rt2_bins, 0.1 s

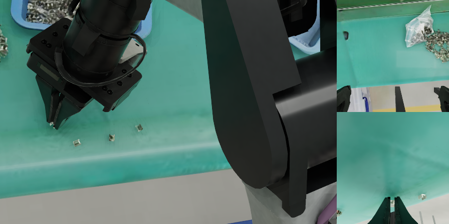R 311 -56 19, -29 26 -92, -66 -75 0, 4. L 275 277 316, 49 1 -87, 2 -100 -1, 90. Camera 3 3 714, 40 -23 -89, -9 -97 21

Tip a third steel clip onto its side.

0 128 128 128 128 128 128 255 128 128 128 128 128 128 0
